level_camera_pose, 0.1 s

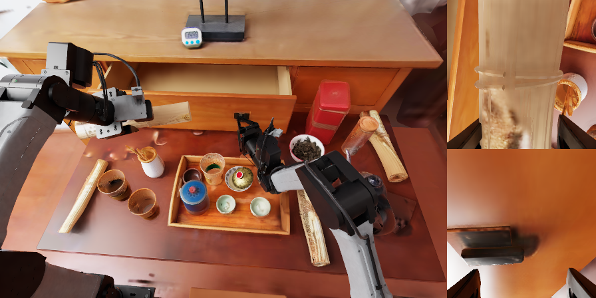R 42 627 521, -39 6 92, 2 100 -5, 61. L -244 437 390, 25 83 51, 16 48 -86, 52. Camera 698, -2 83 56, 100 3 0
R511657380461506592502600495061 L439609347525583551516548414052

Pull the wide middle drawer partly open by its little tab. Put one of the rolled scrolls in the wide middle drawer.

R513648375464509593503600491094 L439609347525582551516548414042
